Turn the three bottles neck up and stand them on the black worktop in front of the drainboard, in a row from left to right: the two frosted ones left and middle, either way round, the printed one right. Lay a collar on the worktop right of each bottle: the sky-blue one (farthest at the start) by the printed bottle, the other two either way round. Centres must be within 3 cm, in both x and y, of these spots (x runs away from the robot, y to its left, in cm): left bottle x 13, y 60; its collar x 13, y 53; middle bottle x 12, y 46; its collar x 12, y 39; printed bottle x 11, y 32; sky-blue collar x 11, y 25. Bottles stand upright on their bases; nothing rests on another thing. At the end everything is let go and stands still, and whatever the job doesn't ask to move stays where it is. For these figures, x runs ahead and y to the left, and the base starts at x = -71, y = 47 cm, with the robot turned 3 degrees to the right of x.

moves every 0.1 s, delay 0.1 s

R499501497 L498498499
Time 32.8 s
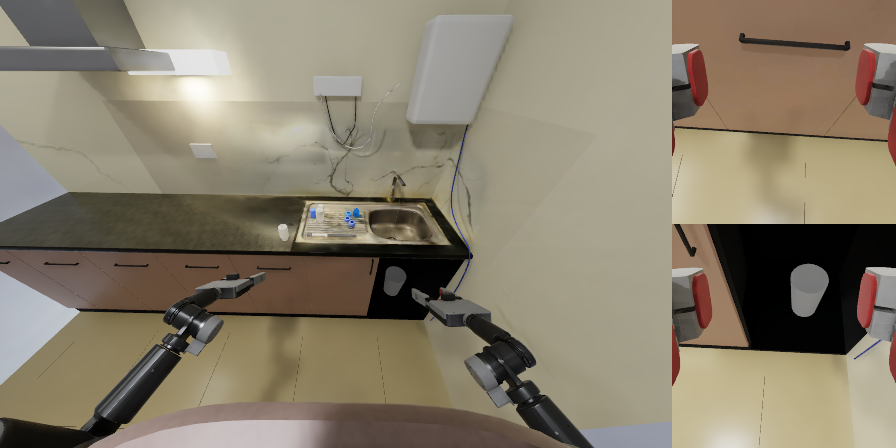C539 R604692364501566575600499500104e609630227 L399693383499567574600498503104e395628247 E500539

R497505492 L497498497
R489513476496501500500e506499488 L488492490496501500500
R482519461493502501500e503498482 L479486483494501501500
R477523452492501500500 L473479481494501501500
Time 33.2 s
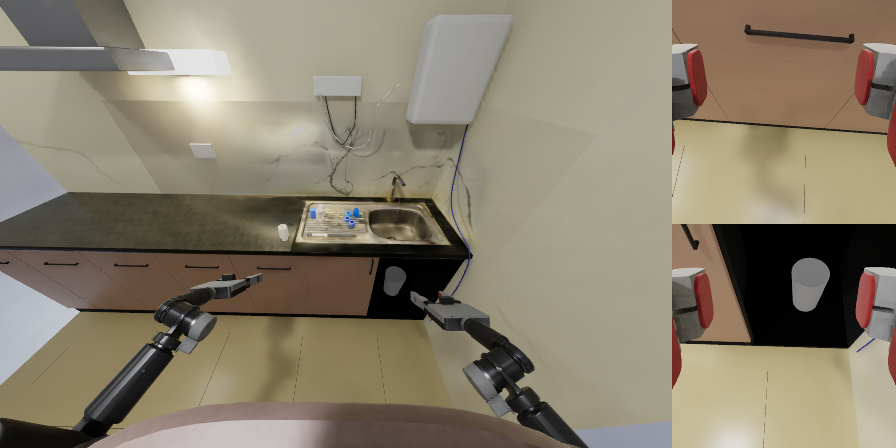C539 R599697354502571571600499498105e606630221 L392688377499572569600498503106e389627248 E500539

R476526447492502500500 L470478479493501500500
R473528444491502501505 L468477479492501501500
R474529443491502502500e485493470 L467476479492501501500
R474527445492502502500e486491471 L468476480493501501500
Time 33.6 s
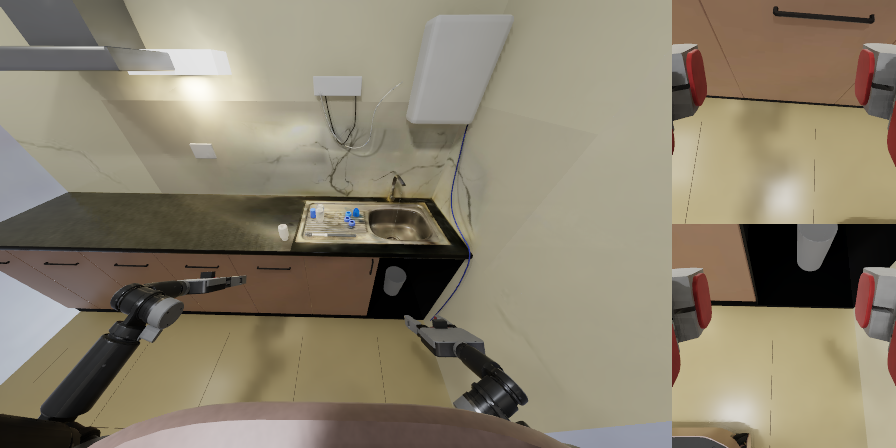C540 R586706330504578562600500495106e596625208 L377677366500580560600498502106e374619250 E500539

R473527444491501501500 L467477478493501501500
R475527444491502501500 L467476479493501500500
R475528444491502501500 L466476479493501500500
R474528442491502501500 L466476479493501501500
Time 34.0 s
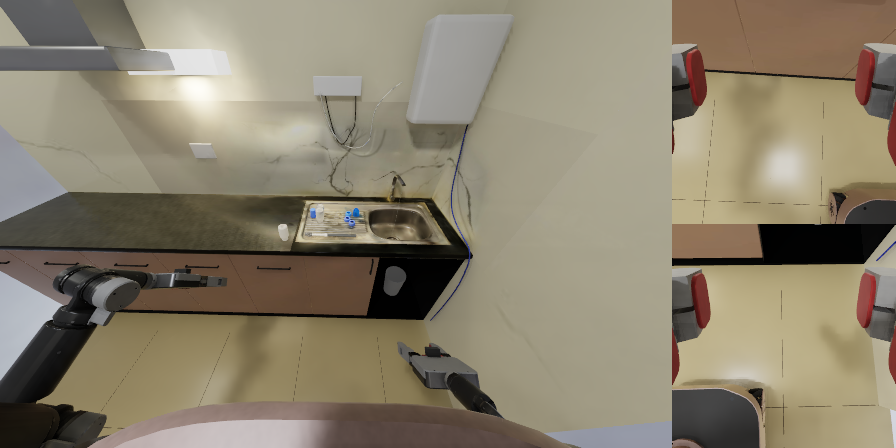C540 R577716310505585553600499492106e590621199 L365668358501586552600498501106e364612254 E500539

R474527443491502501500 L466477479492500501500
R477525448492502501500 L469479481493500501500
R479522454493502501500 L473480484495501501500
R486515468495501501500e503497494 L483488490497501500500
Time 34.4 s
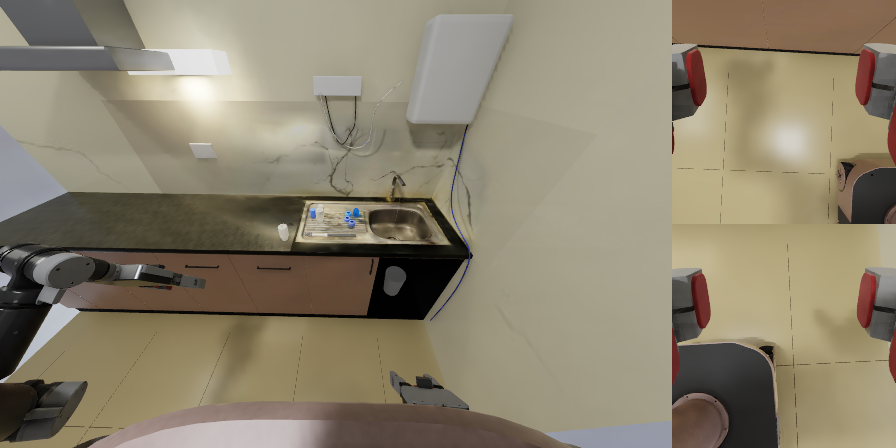C540 R566727288505591542599500489106e585617192 L351658349501590543600499501106e356603258 E500539

R494507484e510502499 L491495497499500501500
R498503493 L497499498
R499501496
R500501497
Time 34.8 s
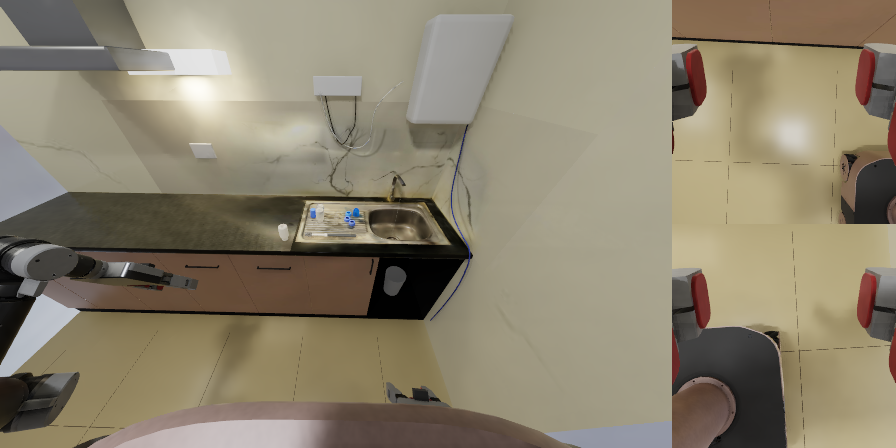C540 R565728286505591542599500489106e585617191 L350657348501591542600499500106e354601259 E500539

R500501497
R500501497
R500501496
R500501498
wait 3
E675514
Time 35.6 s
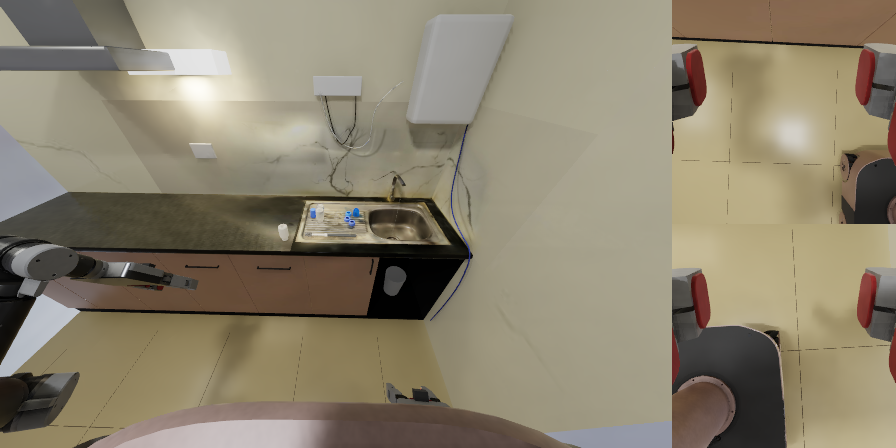C540 R565728285505591542599500489106e585617191 L350657348501591542600499500106e354601259 E508540

E675514
E630505
E559500
E513500
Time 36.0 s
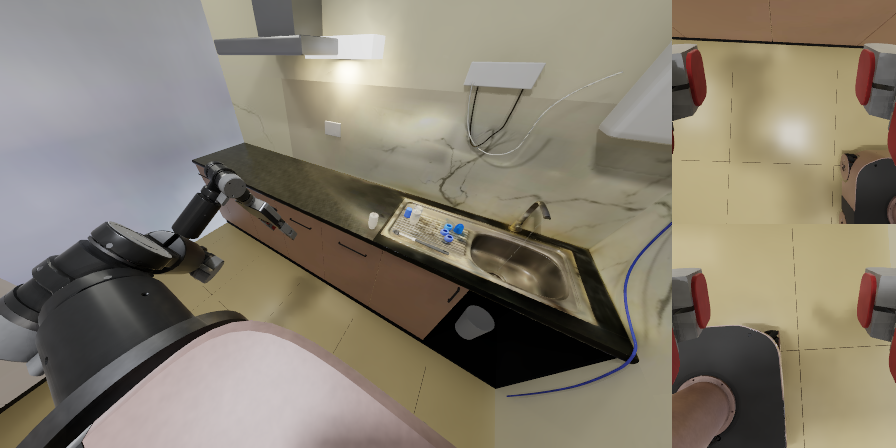C541 R586728242526591533578500438106e553617151 L438658410523591535585499447106e394601332 E533542

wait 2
B504498496
B509497492
B514495488
B517494487
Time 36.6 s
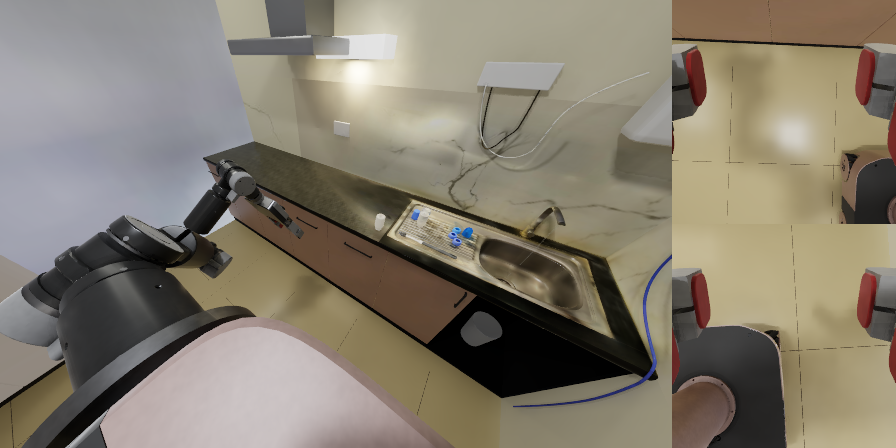C541 R587728239528591531575500434106e550617150 L447658414524591534582499443106e400601338 E535542

B518493486
B518493485
B518493485
B518493484
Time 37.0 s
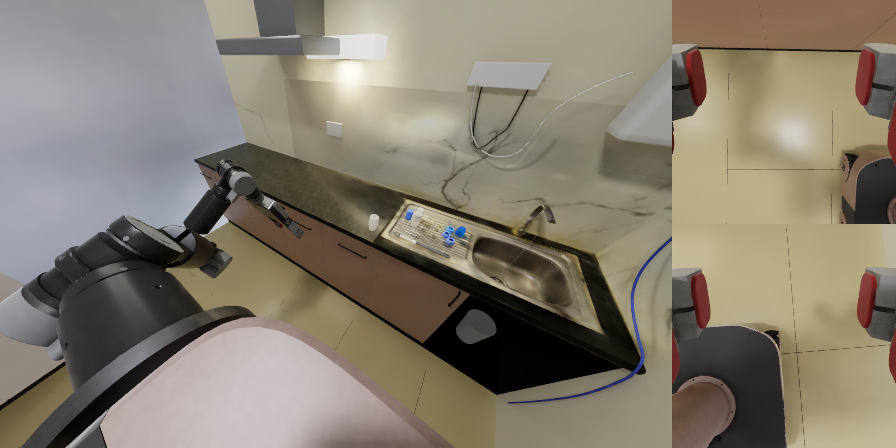C542 R590724243528591531574500433106e551612154 L452653419525591534581499442106e403596344 E535542

B518493485
B518494485
B518494485
B518494485
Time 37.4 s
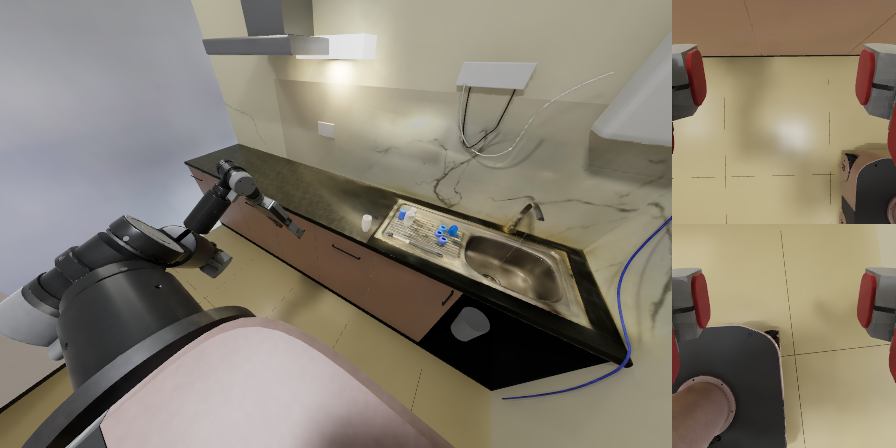C542 R586726236528591531574500433106e547615147 L448656413525591534581499442106e400599338 E535542

B518493484
B518493484
B518493485
B518493485
